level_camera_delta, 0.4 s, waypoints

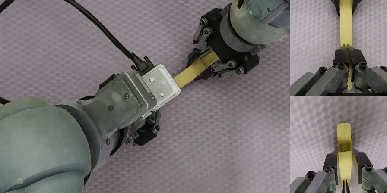R 72 695 103, -34 91 -25, 58 0 -81, 20. L 18 673 66, 38 88 28, 58 0 -82, 3. Camera 706, 0 100 9, 100 0 0

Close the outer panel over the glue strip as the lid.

R500497499500499500514 L500500498500500500531
